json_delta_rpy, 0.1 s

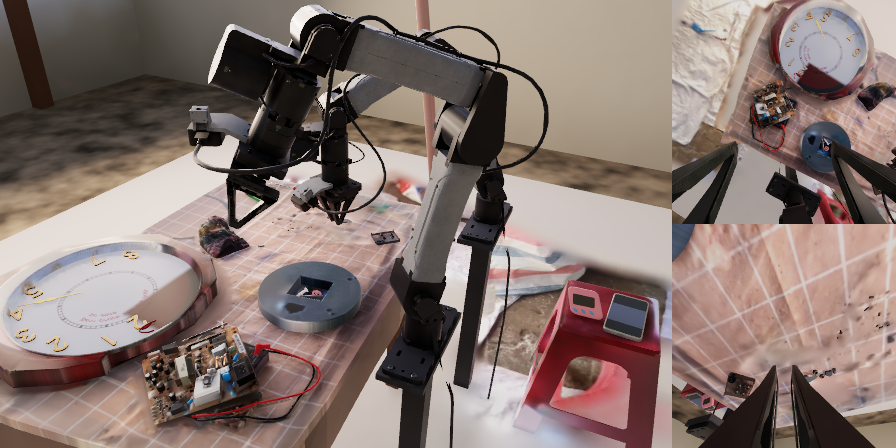R 284 -12 51, -1 -1 -100, 92 -39 -1, 17. L 222 394 296, 41 20 -89, 47 -88 2, 98. Camera -200 939 644, 39 -77 -50, -89 -45 -1

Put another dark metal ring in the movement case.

{"right": {"position": {"x": 3.4, "y": -9.9, "z": -0.7}, "rotation": {"roll": -0.3, "pitch": 0.1, "yaw": -1.9}, "grip": 0.16}}
